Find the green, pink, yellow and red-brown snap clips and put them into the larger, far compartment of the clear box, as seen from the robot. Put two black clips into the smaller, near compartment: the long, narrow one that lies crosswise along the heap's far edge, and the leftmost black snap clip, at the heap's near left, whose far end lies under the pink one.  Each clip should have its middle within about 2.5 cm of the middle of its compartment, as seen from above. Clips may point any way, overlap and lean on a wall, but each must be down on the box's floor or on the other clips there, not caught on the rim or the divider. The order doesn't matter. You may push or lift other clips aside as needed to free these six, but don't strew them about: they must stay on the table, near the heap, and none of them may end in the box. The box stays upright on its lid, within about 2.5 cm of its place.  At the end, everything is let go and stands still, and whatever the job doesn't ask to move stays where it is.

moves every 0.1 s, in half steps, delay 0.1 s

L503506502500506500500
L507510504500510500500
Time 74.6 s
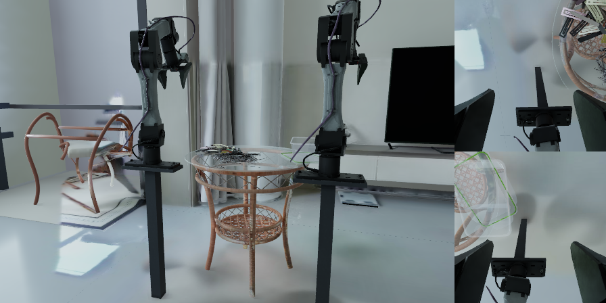C510 R608489541516588546596498471087 L444491595518590540594496466087

L516526508503524499500
L524536511503538499500
L533542512506548499500
L541534514512556496500
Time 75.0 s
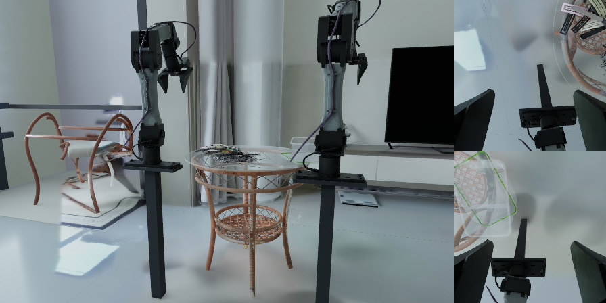C510 R608489541516588546596498471087 L445498596521591535590496456087

L545532515515560495500
L545530515516562494500
L545528515516562494460
L545528515516562494460
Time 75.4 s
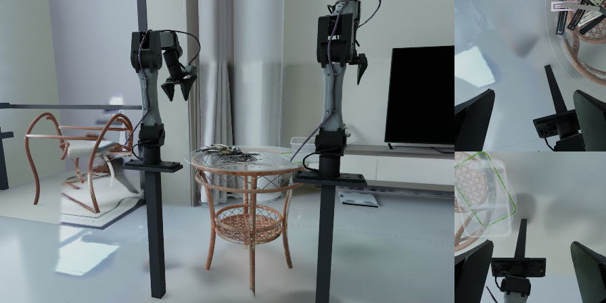C510 R608489541516588546596498471087 L449506598530591530576496435072

L546530513516564494460
L546534513513564494479
L546538513512564493486
L548542514509564494500
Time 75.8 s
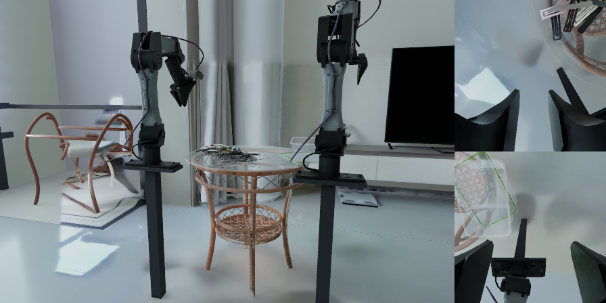C510 R608489541516588546596498471087 L453511599537589526559499419030

L548550514506564494500
L546552513506564494500
L546552510506564494500
L547550509506562494500
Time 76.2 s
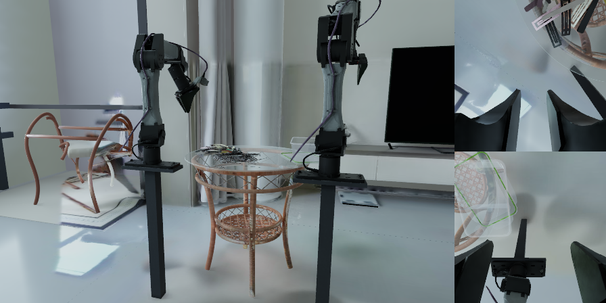C510 R608489541516588546596498471087 L458520602544589516531501405028

L548550507506562494500
L546550506504562493500
L544552505504562493500
L543552504503562492500
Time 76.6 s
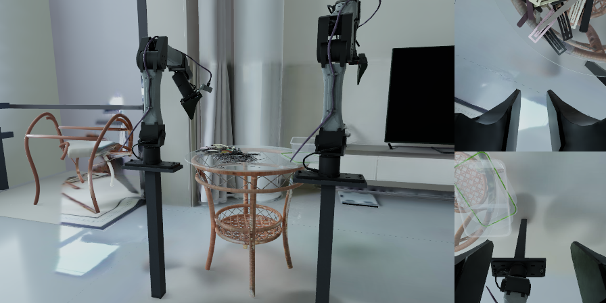C510 R608489541516588546596498471087 L463527604546588506505504400028

L544552502503562492500
L545552500503562492500
L545548500503562492500
L546544503504562493500
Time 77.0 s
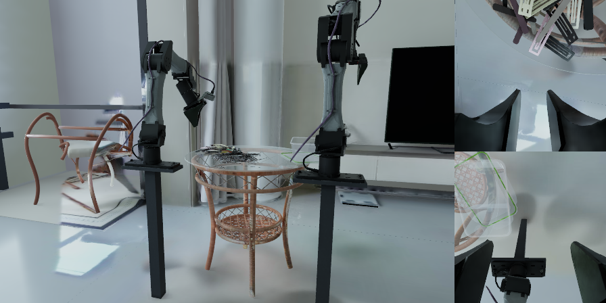C510 R608489541516588546596498471087 L467537606546589494477506403028

L544542505503560492500
L543536504503558492500
L533522497501544491500
L524518489495532492500
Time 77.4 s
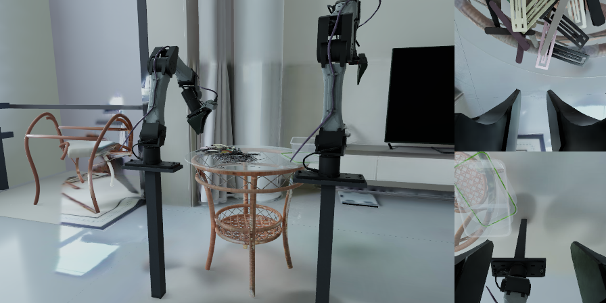C510 R608489541516588546596498471087 L471545609543589485454508412028

L520516484493522493500
L518520483490518493500
L519520481489514495500
L518518483490512493500
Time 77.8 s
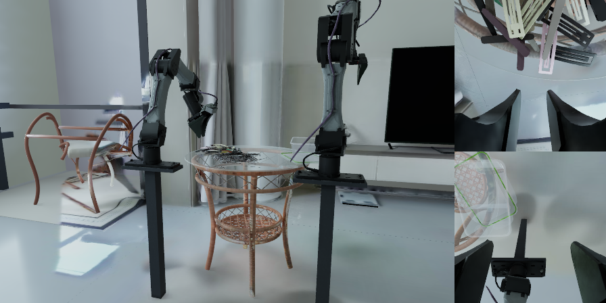C510 R608489541516588546596498471087 L471549609542589482447508416028

L518510483490510493500
L515510484490508493500
L514514483490506493500
L514516483489506495500
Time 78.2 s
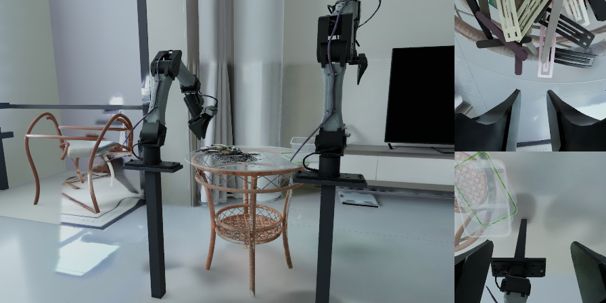C510 R608489541516588546596498471087 L472550609542589481445508417028

L514516483489506495500
L513514480489504495500
L513508480489504495500
L513506480489504495500
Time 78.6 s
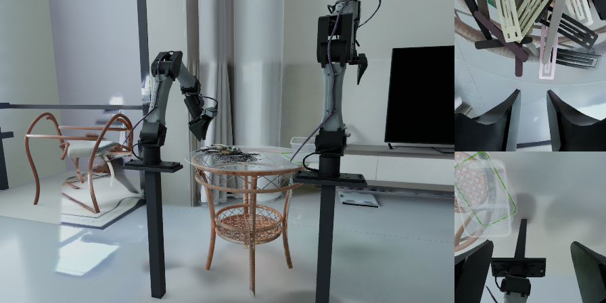C510 R608489541516588546596498471087 L472552609542589481445508417028

L512506477489504495500
L512506477489504495500
L510504478489504495500
L506502480491504496500
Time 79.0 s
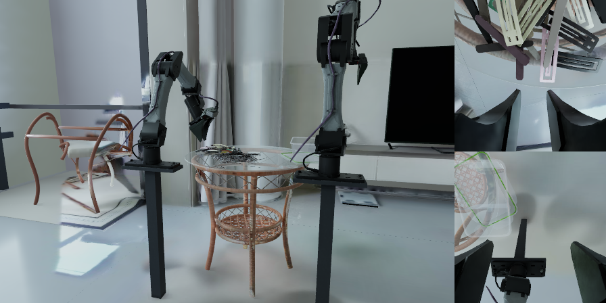C510 R608489541516588546596498471087 L473552609543588479444508417028

L501500484491502499500
L499498487493500500500
L498498492
L498498496
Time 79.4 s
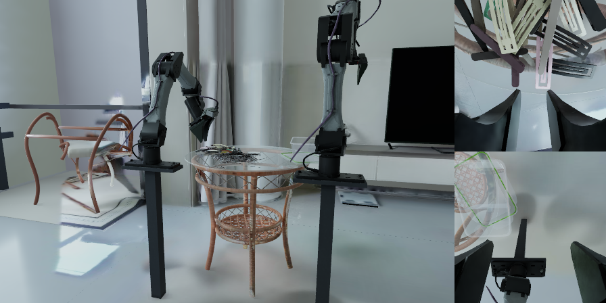C510 R608489541516588546596498471087 L474553606543587475444505418028

hold
hold
L500498504
L500498504
L500498504
L500498504
L500498504
L500498504
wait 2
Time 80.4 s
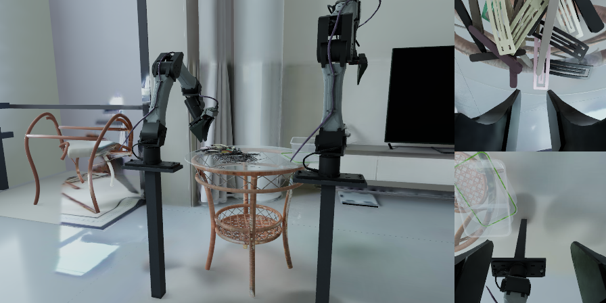C510 R608489541516588546596498471087 L474552606543587475444504418028

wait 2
L499510497499500502500
L499518494496500502500
L498528492492500505500
L499534490491502503500
L498530492491502503500
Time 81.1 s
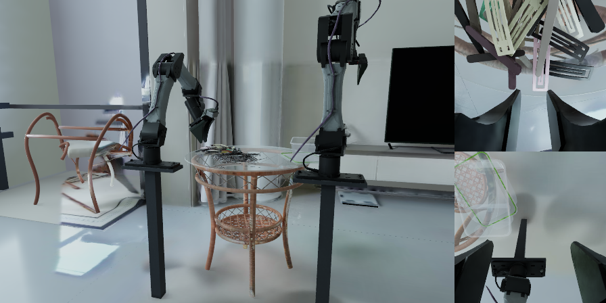C510 R608489541516588546596498471087 L473555606543586472444501417028

L498524492493502503500
L500518493496502502500
L499514494
L500516493496502502500
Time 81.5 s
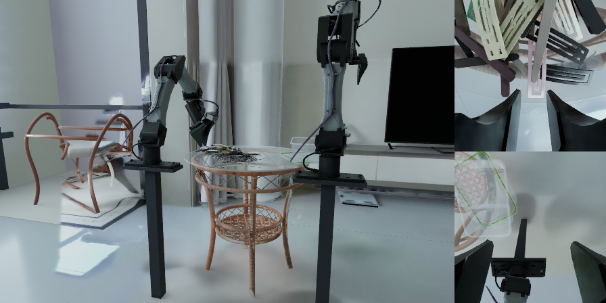C510 R608489541516588546596498471087 L473558605542586470444498417028

L500520493493502503500
L498522492493500503500
L500518493
L500508496
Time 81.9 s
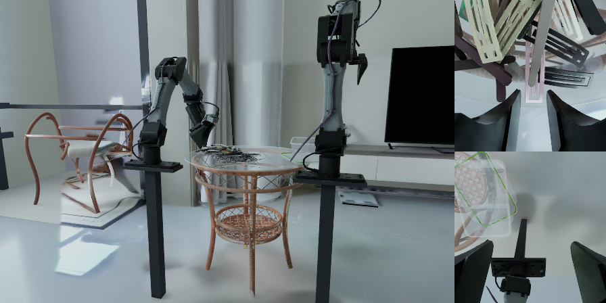C510 R608489541516588546596498471087 L473560604541585467444495418028

L500506496
L500506496
L500506496
L500506496
L500506496
L500506496
L500506496
L499506497
L498504499
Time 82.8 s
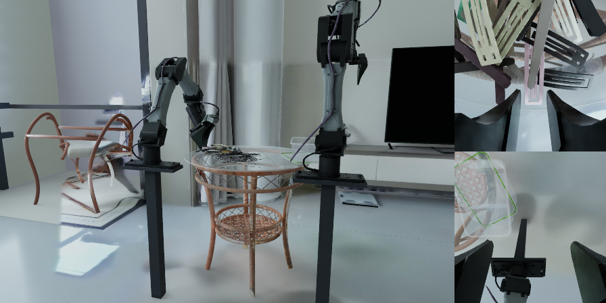C510 R608489541516588546596498471087 L473561604541585467443495418028

hold
hold
L498502499500500500480
L498500499500500500480
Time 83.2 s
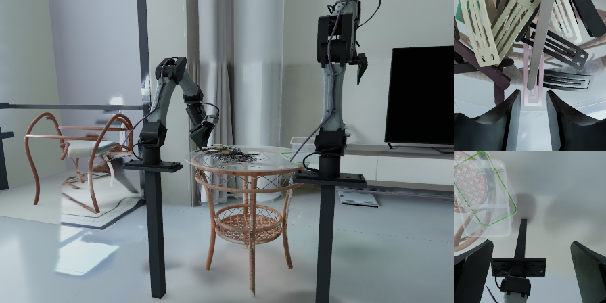C510 R608489541516588546596498471087 L473561604541585467443495418020

L498500499500500500488
L498500499500500500491
L497500501500500500491
L498500499500500500491
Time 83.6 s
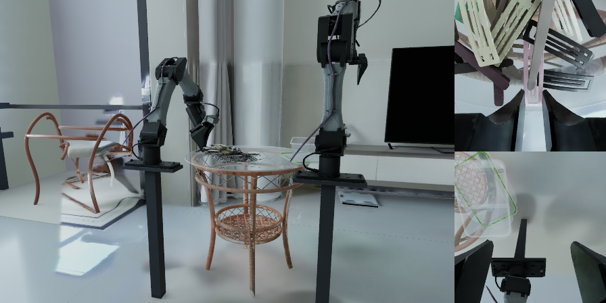C510 R608489541516588546596498471087 L473561604541585467443495418018

L498494503
L497490505503500499490
L489484510504498500490
L483476515506498499490
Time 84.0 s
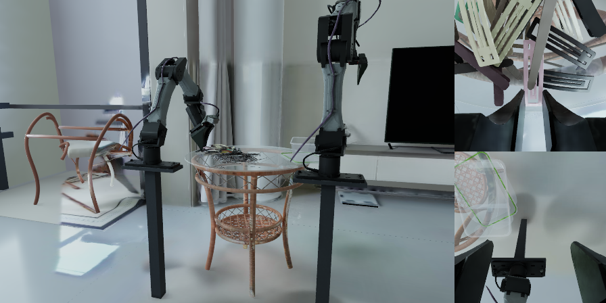C510 R608489541516588546596498471087 L473561604541585467443495418018

L474474521508494498490
L463470528508492498490
L455464533511490498490
L457456534513490499490
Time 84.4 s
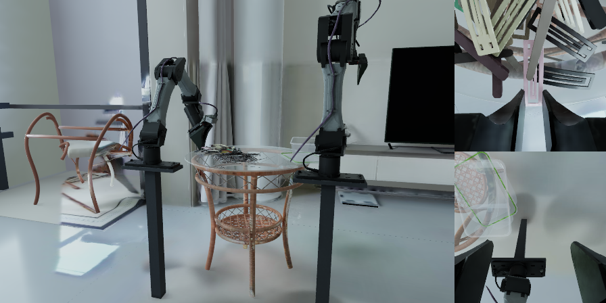C510 R608489541516588546596498471087 L469561606543585469447496415018

L465434532521490497490
L472410529527488496490
L478402526529490495490
L483410520527490496490
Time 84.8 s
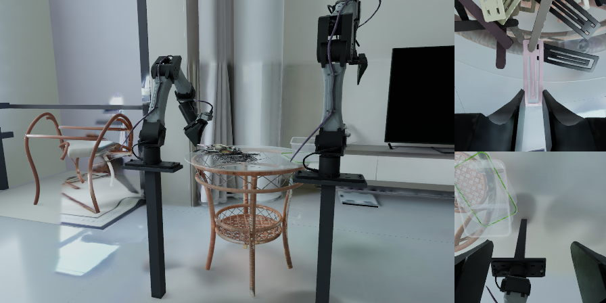C510 R608489541516588546596498471087 L466554610546586478451504413018

L488442511518492498490
L490466505510494499490
L491476506507496500490
L492476512508496498490
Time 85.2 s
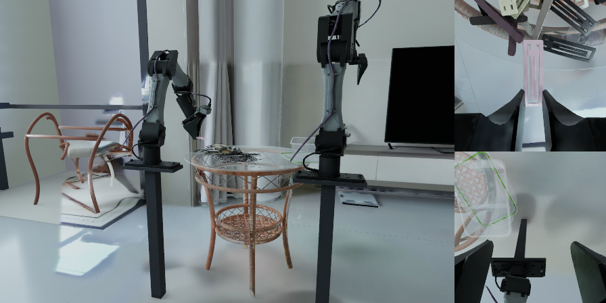C510 R608489541516588546596498471087 L465550610546587482453507412018

L492474512508496498490
L492474512508496498490
L493476510508496498490
L497478508508498498490
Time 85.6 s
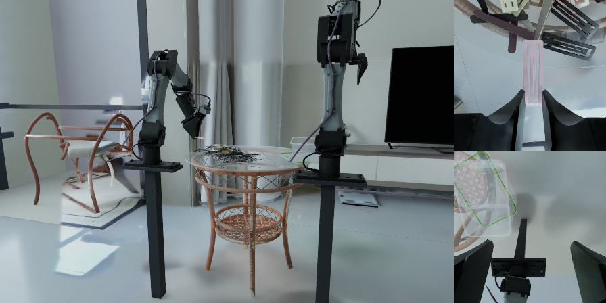C510 R608489541516588546596498471087 L464549610547587484454509412018

L500486507
L501496506
L502502504
L501502503
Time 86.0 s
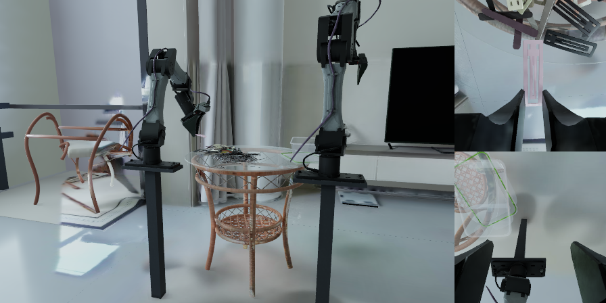C510 R608489541516588546596498471087 L464547611547587486454511412018

hold
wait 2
L509494504502500501490
L519486508504500500490
L548468514509500501490
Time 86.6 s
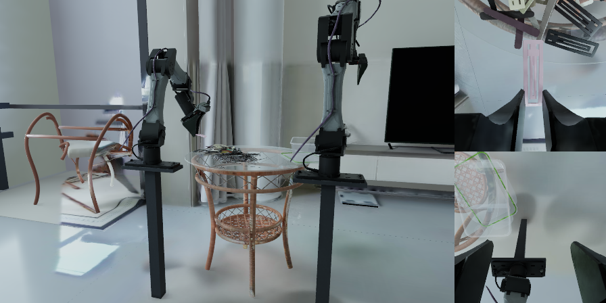C510 R608489541516588546596498471087 L464547611548587487455511411018

L570450524514498500490
L592446526516500501490
L596454524513498501490
L584466521509494504490
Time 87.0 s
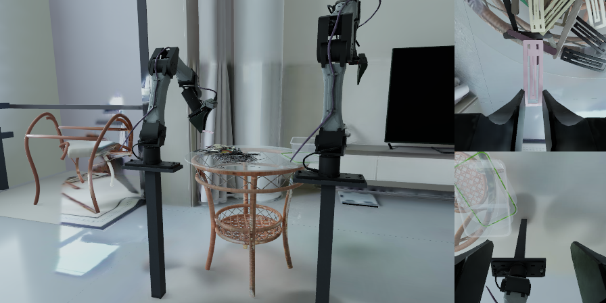C510 R608489541516588546596498471087 L476540614548587491455516412018

L582478517507492504490
L584492514504492505490
L588502512502492504490
L591508507501492503490
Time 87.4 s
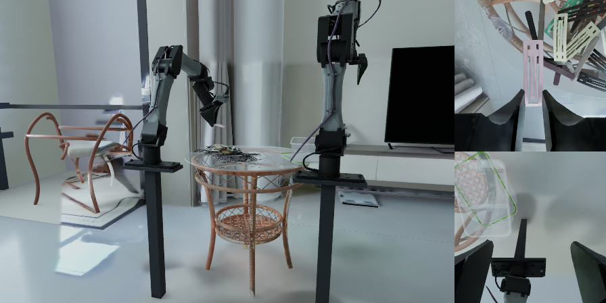C510 R608489541516588546596498471087 L489535614549587495456519412018

L592510505501492503490
L592506505501492503490
L594504501502492501490
L595504497503492499490
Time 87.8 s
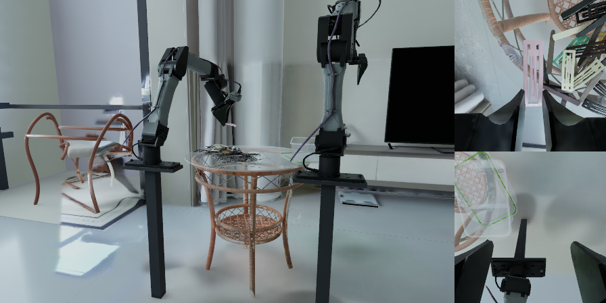C510 R608489541516588546596498471087 L503533612549587495458519411018

L593506493501492498490
L595504490501492498490
L597504489501492498490
L594504487502492497490
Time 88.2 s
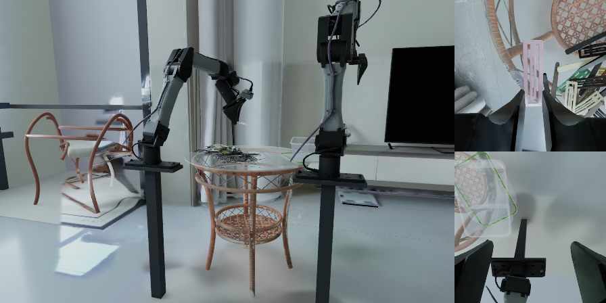C510 R608489541516588546596498471087 L516531608551586495460519410018

L596506481502492497490
L593506477502492497490
L595506478502492497490
L595504475502494494490
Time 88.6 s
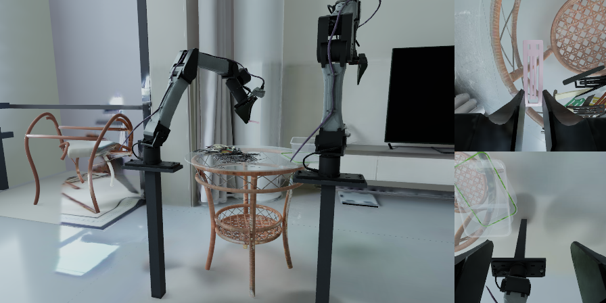C510 R608489541516588546596498471087 L529530602553585495462519410018

L592504472502492494490
L589504469502492494490
L592504464500492493490
L594504461501494491490
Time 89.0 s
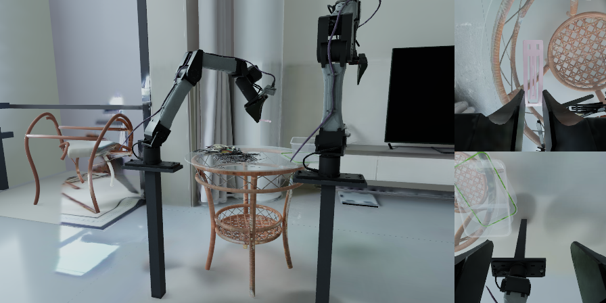C510 R608489541516588546596498471087 L541528595556583495464519409018

L590506460501494491490
L589508458500494493490
L589510455498492492490
L589512455498492492490
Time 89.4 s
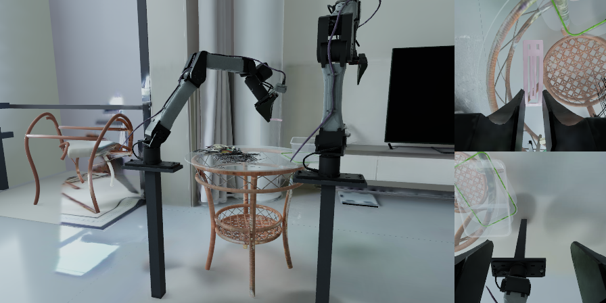C510 R608489541516588546596498471087 L552527586559581493465517408018

L585518450497492493490
L586518448498494492490
L584518447498494492490
L583518442498494492490
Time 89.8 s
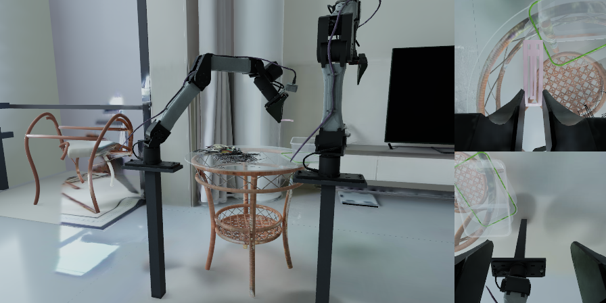C510 R608489541516588546596498471087 L562527576560579490466514407018

L584516440497492491490
L581518441497492491490
L575518444497494491490
L566518452498494492490
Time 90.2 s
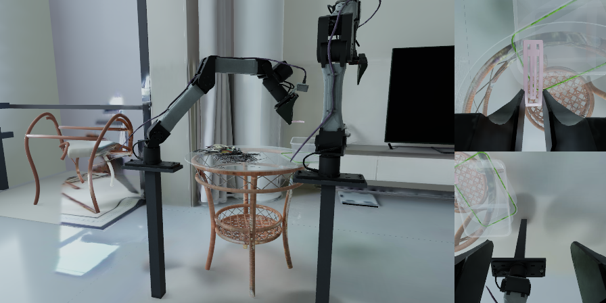C510 R608489541516588546596498471087 L571528565562577487467511406018

L557516463500494493490
L552514472503494492490
L547514478503494492490
L544516483503496492490
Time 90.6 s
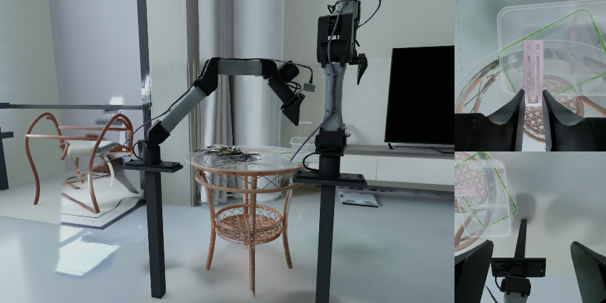C510 R608489541516588546596498471087 L575528558563576486469508405018

L543516485504496493490
L542518487504496493490
L541516484504498493490
L541516484504498493490
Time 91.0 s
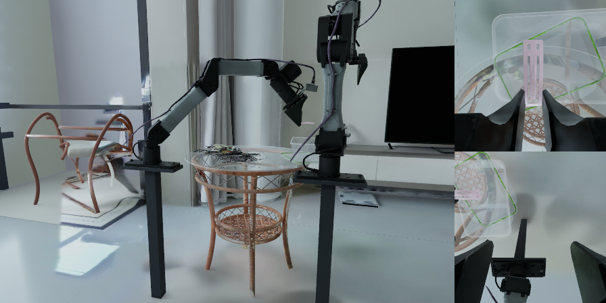C510 R608489541516588546596498471087 L576529556564576486470507405018

L541514484504498493490
L537516491504498493490
L532516495506498494490
L530516498506498494490
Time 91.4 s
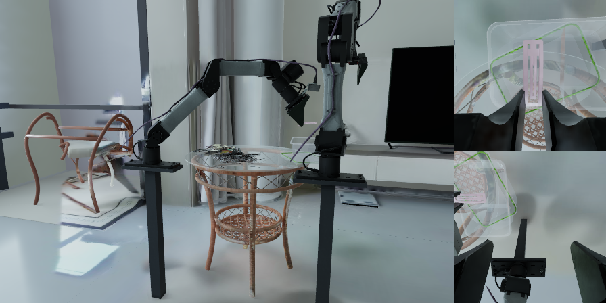C510 R608489541516588546596498471087 L578528554564575485470507405018

L529516500506498494490
L530516498506498494490
L529516500506498494490
L525516497505500496490
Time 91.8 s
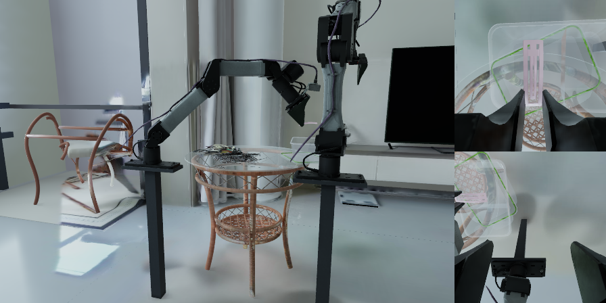C510 R608489541516588546596498471087 L579529554565575486471508405018

L519510500
L511500502
L504492505
L501490503
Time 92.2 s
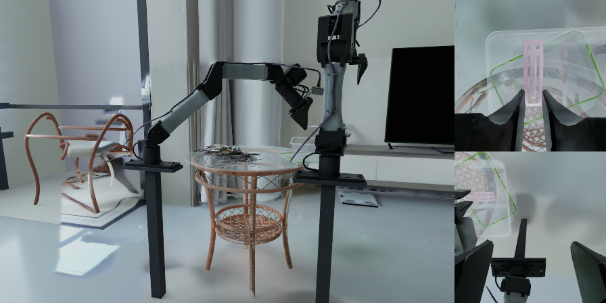C510 R608489541516588546596498471087 L582532554566574487470509405018

L499492502
L497494501
L497494501
L497498501
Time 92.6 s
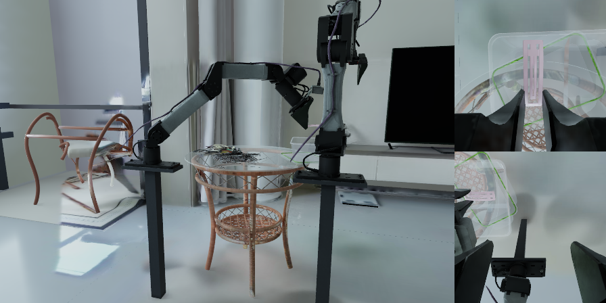C510 R608489541516588546596498471087 L582531554566574487471510405018

L497498501
L496498502
L496498502
L497498501
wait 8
L499506502
L501512503501500503490
L502534504498500506490
L502554504498500511490
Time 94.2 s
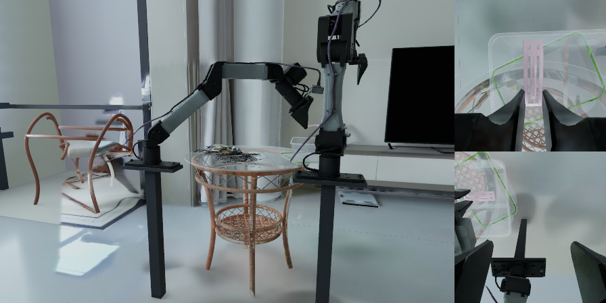C510 R608489541516588546596498471087 L582530554566574487471510405018

L501586503496500517490
L497610501496500521490
L494598498494500520490
L494586498496500517490
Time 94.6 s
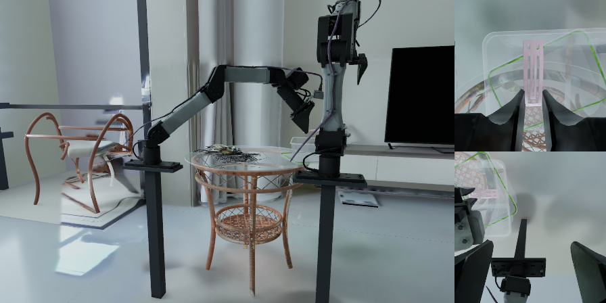C510 R608489541516588546596498471087 L583539554563577486470507405018

L494576498496500514490
L494572498496500514490
L494576498496500514490
L492576497496500514490
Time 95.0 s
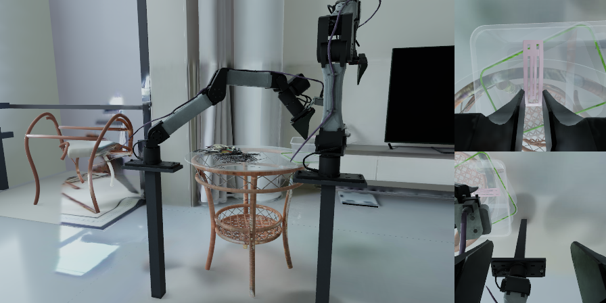C510 R608489541516588546596498471087 L582544554560579486470506405018

L492568497496500514490
L492556497497500512490
L492556497497500512490
L492554497498500511490
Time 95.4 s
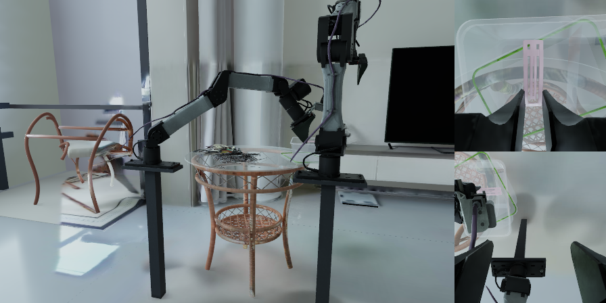C510 R608489541516588546596498471087 L582548554558580485470504405018

L494550498498500511490
L494548498496500509490
L494550498498500511490
L492546497496500509490
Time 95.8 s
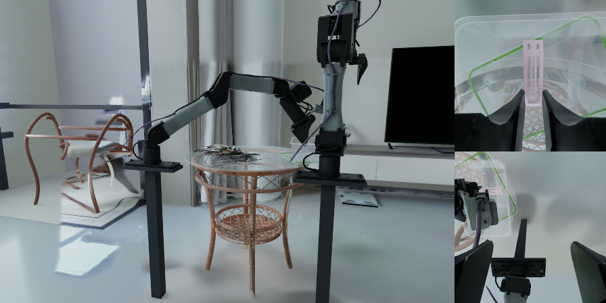C510 R608489541516588546596498471087 L582550554557581485470503405018

L492540497497500508490
L492536497497500508490
L492536497497500508490
L492536497497500508490
L492536497497500508490
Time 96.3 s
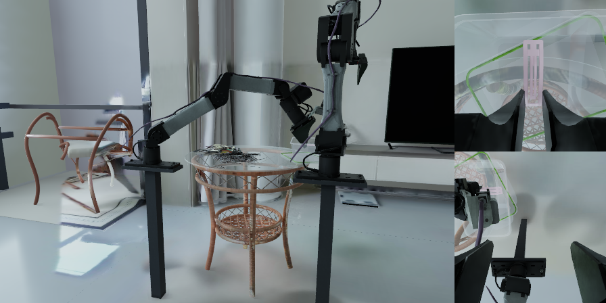C510 R608489541516588546596498471087 L582551554556581485470503405018

L493532496498500506490
L495522497
L496512500
hold
